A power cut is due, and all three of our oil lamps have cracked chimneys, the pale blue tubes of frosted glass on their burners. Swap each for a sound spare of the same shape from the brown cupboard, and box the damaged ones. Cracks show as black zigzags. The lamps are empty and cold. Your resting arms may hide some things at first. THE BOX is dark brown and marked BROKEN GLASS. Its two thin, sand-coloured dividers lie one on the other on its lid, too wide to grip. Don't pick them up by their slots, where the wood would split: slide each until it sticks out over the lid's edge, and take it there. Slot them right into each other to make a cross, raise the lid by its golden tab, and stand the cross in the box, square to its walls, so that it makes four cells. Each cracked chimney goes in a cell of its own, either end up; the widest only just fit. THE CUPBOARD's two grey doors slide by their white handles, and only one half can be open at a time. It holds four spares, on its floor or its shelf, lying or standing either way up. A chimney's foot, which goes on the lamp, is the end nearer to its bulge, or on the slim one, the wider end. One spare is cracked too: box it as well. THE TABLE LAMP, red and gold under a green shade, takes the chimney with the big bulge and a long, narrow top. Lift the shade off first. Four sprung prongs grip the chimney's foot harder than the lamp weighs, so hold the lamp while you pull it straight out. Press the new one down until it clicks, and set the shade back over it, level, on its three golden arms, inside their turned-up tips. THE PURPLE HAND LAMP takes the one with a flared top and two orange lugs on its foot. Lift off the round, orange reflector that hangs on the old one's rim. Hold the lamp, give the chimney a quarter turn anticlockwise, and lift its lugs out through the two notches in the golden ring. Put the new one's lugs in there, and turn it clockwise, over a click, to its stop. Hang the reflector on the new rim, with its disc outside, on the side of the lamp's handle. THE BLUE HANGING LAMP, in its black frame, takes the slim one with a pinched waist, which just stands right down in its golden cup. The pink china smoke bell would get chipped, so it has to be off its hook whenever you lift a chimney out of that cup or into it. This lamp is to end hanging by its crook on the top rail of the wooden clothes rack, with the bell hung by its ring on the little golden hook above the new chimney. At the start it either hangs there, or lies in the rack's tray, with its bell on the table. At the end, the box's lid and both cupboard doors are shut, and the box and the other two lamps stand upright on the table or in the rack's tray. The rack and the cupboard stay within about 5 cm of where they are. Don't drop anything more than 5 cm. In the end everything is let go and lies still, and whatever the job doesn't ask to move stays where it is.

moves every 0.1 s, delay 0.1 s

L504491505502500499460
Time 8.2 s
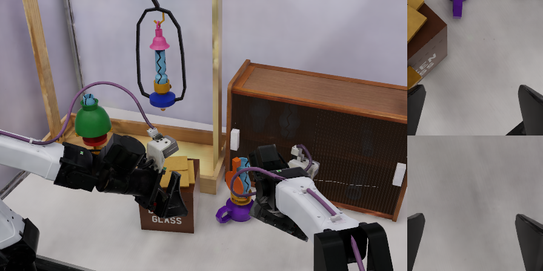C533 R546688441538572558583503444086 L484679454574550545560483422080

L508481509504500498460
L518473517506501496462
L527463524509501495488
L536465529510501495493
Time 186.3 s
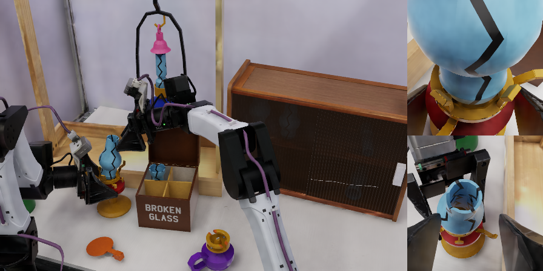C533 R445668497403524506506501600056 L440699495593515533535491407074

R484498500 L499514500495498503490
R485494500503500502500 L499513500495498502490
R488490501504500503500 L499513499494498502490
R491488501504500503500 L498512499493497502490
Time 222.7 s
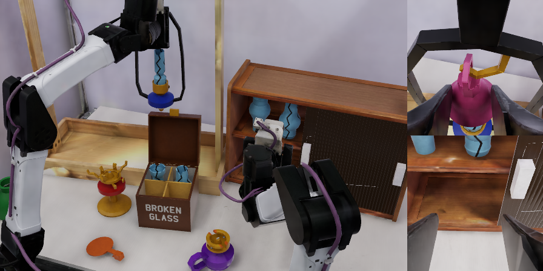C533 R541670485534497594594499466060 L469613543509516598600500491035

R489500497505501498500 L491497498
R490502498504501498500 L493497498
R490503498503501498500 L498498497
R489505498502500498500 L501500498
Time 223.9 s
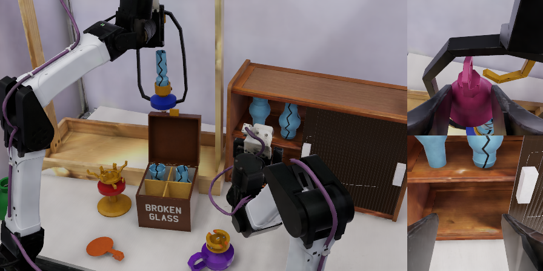C533 R537669484536489592593500463060 L466612542508516598600501492035

R497505501
R499503500
hold
hold
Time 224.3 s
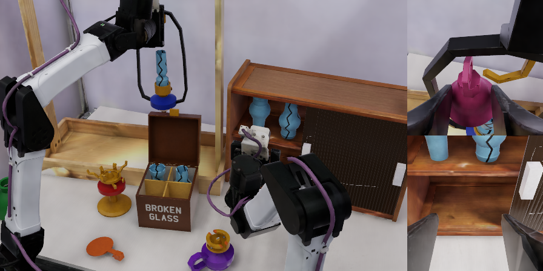C533 R536670484536489593593499464060 L466612542508516598600501492035

hold
hold
R497494514502498500514 L501499495
R493488527504496500514 L502499489
R493486530504495500511 L501499488
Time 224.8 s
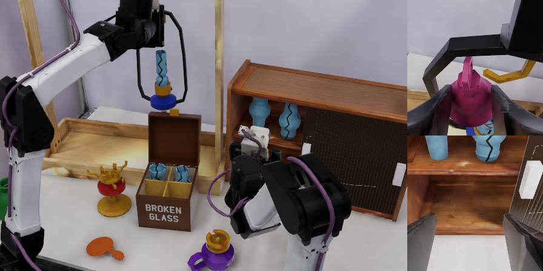C533 R535671487534490593594498465074 L466612542507516598600501493035

R490476538507494500500 L501498482
R492470541509494500500 L499496477
R491471543509494499500 L496493474
R490472545509493499500 L494491466
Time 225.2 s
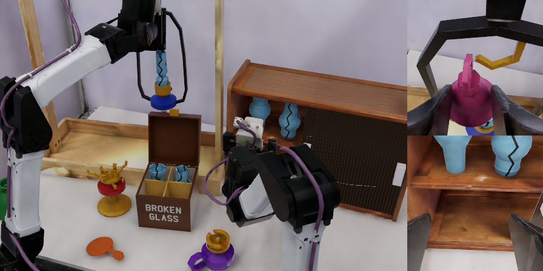C533 R532668496530486594595499469074 L467613538507517598600503492035

R491471544509492499500 L493491460
R494474533508494499500 L487502463500497497490
R497479520506496499500 L482513468499495497490
R499485509504497500500 L474527481498492497490
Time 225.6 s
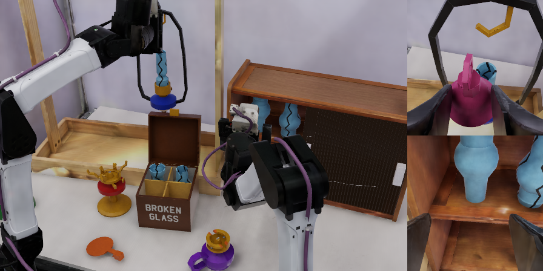C533 R529664506525482595597499474074 L464612527507517598600503492035

R501486506504498500500 L472533490499490496490
R502486506504499500500 L473535495499490495490
R503486506504499501500 L472534497499490494490
R503487505504500501500 L471531497500490494490
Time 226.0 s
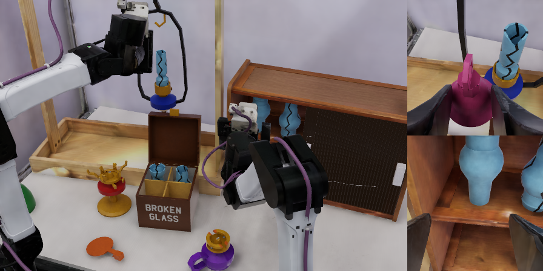C533 R529663506524481595597499476074 L457625524500521598600506499035

R502490504503500501500 L469531497500490494490
R500495502 L478520497501492494490
L479521497501492494490
L478524497501492494490
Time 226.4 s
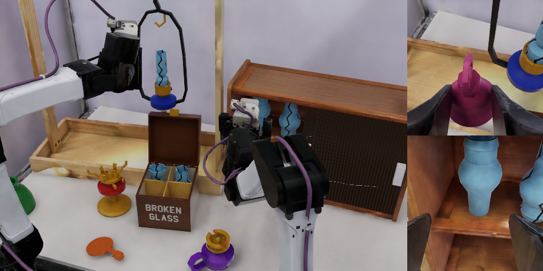C533 R530661507524479595597500476074 L449634523492523597600505507035

L472534496500491495490
L476525497500492495490
L477523498501492495490
L477524498501491495490
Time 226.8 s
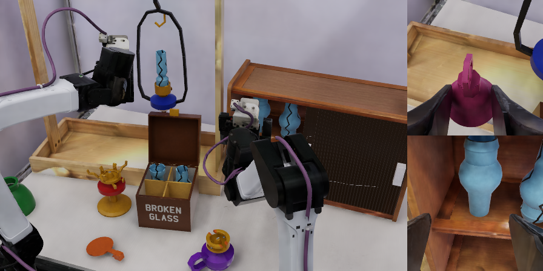C533 R530661507524479595597500476074 L443642522486526596599505513035

L471533496500490495490
L476525497500492496490
L476525497501491496490
L475525497502490495490
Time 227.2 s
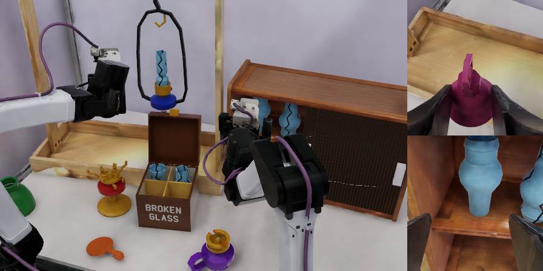C533 R529661508524479595597500476074 L435652521479528594598505520035

L469532495501489496490
L475525496501491496490
L475524497502490496490
L474524497503489495490
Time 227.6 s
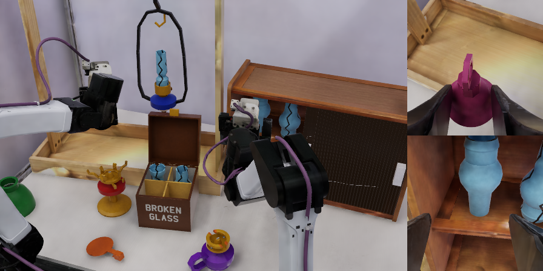C533 R529661508524479595597500476074 L428660520473529592596505527035

L467532495502487496490
L473526496501490497490
L474524496502489497490
L473524496503489496490
